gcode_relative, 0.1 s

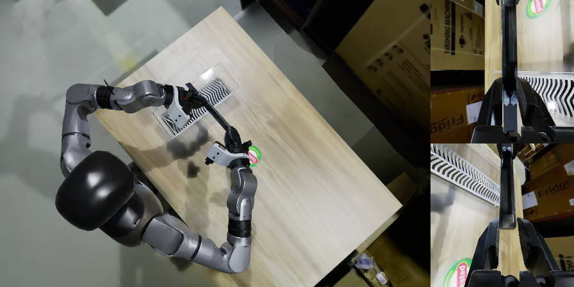R 314 -115 150, 63 65 -43, 67 -17 72, 21. L 336 -3 157, 48 -64 -61, -66 19 -72, 15. Camera 148 -177 1027, 13 9 -99, 57 -82 0

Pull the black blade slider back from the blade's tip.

T1 G91 G1 X0.0 Y0.0 Z0.0 A0.0 B0.0 C0.0 S0.0
T2 G91 G1 X-0.7 Y-2.0 Z-0.3 A0.0 B0.0 C0.0 S0.0
